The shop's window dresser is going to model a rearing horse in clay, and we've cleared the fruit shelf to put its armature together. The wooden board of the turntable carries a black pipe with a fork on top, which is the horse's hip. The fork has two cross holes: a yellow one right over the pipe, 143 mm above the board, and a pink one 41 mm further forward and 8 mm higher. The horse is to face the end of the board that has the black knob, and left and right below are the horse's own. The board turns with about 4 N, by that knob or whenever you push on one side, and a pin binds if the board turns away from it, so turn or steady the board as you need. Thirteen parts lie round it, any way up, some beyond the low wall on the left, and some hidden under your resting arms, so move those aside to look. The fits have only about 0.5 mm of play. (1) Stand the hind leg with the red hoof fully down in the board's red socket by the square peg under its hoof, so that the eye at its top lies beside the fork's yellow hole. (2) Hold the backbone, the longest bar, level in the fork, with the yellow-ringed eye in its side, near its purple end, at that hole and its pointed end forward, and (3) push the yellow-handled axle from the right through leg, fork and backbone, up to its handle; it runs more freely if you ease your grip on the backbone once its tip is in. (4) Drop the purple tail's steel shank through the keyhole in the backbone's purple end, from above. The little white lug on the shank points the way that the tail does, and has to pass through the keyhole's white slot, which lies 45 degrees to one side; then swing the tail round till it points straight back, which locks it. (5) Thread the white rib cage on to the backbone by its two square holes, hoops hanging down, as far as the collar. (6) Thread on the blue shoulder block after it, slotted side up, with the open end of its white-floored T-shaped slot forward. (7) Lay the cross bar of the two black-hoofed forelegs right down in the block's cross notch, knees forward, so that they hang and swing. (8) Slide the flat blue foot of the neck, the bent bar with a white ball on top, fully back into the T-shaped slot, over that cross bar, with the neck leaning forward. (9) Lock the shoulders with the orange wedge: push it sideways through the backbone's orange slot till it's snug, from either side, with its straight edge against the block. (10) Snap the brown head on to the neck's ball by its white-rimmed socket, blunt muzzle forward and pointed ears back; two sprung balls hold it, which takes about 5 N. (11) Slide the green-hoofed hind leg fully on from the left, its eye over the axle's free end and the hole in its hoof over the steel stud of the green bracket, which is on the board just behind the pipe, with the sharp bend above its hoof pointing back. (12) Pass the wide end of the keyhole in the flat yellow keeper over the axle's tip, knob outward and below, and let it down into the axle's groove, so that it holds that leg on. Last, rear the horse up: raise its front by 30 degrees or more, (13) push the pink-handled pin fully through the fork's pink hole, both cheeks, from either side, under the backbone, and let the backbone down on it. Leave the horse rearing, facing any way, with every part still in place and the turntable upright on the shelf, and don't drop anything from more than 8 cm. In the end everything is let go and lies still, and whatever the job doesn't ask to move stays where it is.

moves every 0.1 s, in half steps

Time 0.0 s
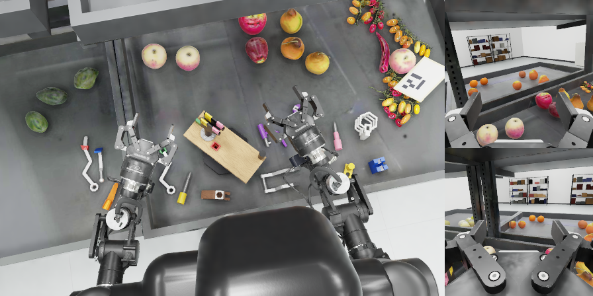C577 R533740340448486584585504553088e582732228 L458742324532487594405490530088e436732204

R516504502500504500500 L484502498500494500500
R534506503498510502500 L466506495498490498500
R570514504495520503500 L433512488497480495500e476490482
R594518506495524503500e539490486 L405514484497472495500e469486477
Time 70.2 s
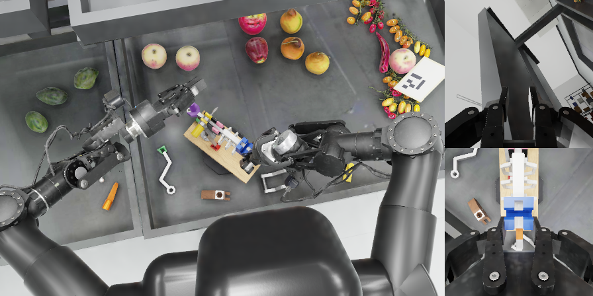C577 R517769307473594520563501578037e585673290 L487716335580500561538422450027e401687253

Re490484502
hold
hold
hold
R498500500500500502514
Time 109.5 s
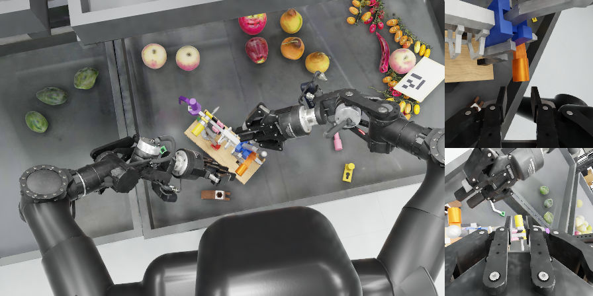C577 R509742311417556494452435558021e602672282 L504773292571570498447557563033e416690266

L466578471543548521506
L468600469545554523500
L469608477545558525500
L471610477539558524500
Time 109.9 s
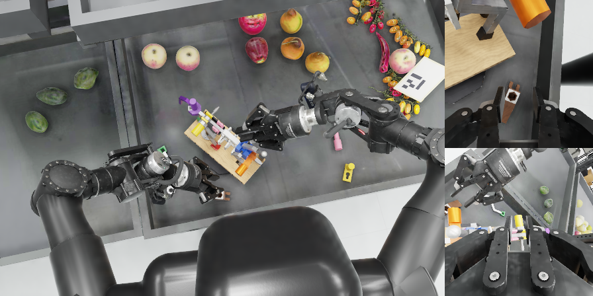C577 R509742311417556494452435558021e602672282 L497794287557582497473522594037e422693269

L477606478537558522500
L487592480528548516500
L495576481518536513500e538548490
L502552488511520508500e522540485
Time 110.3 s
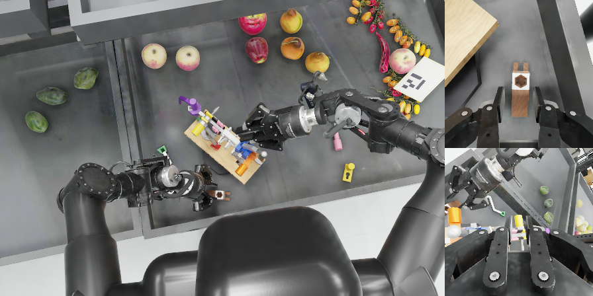C577 R509742311417556494452435558021e602672282 L493811283546589497502502600037e432701269

L507532491504508503500
L507514497
L502504498
hold
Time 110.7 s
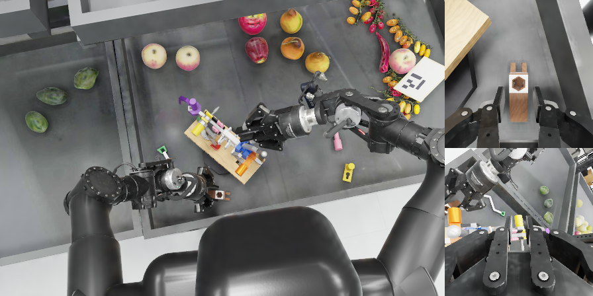C577 R509742311417556494452435558021e602672282 L494814283545589497505501600037e434704268

hold
L504508499
L507514497
L513524496498498500500
L517532496
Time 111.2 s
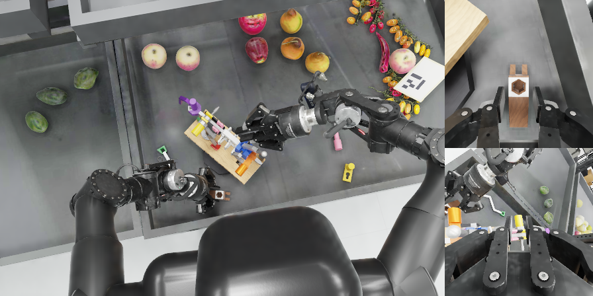C577 R509742311417556494452435558021e602672282 L496817283545589497504501600037e436707267

L519532497
L517530496
L510522498e513528480
L507512497e503520482
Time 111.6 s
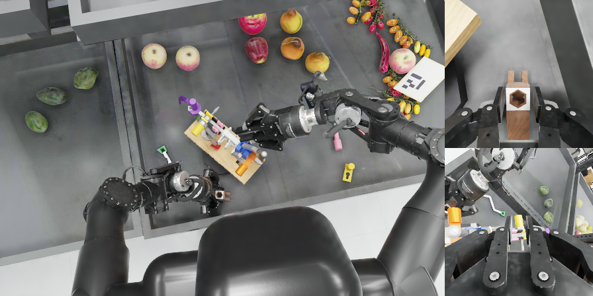C577 R509742311417556494452435558021e602672282 L498822283545589497505501600037e441712264

L504504499500498500463
L502502500500498500463
L502500500500500500474
L502502500500500500474
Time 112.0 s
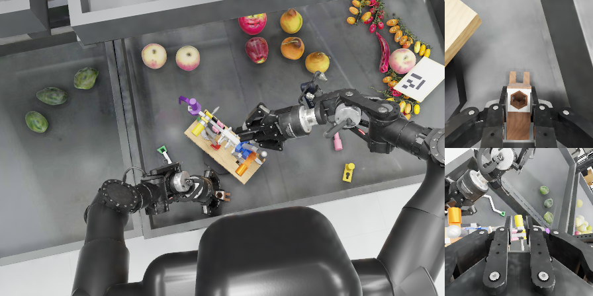C577 R509742311417556494452435558021e602672282 L499823283545589497504501600027e441713263

L502502500500500500474
hold
hold
hold
hold
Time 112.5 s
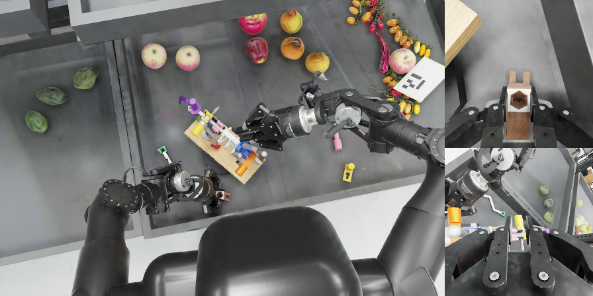C577 R509742311417556494452435558021e602672282 L499823283545589497504501600027e441713263

R504498501508496501517 L498492500
R506496503516492500517 L498484500
R508492503529482498511 L494460499502502498490
R507488505541474496500 L492440497503506496490
